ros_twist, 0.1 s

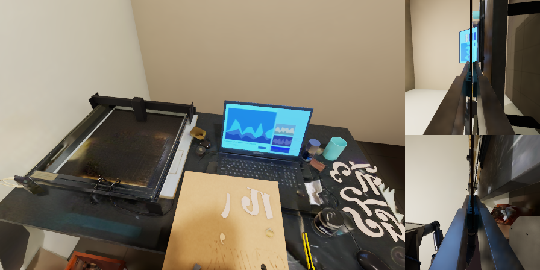R 282 -211 37, 58 81 5, 12 -2 -99, 3. L 306 19 35, 87 -49 11, 11 -2 -99, 2. Base. Camera 152 4 687, 75 1 -66, 1 -100 1

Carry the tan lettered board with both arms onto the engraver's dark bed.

right_twist: {linear: {x: 0.107, y: 0.147, z: 0.115}, angular: {x: 0.00, y: 0.00, z: 0.00}}
right_gripper: {position: 0.000}
left_twist: {linear: {x: 0.119, y: 0.146, z: 0.117}, angular: {x: 0.00, y: -0.02, z: -0.04}}
left_gripper: {position: 0.000}
cmd_vel: {linear: {x: 0.000, y: 0.000}, angular: {z: 0.00}}
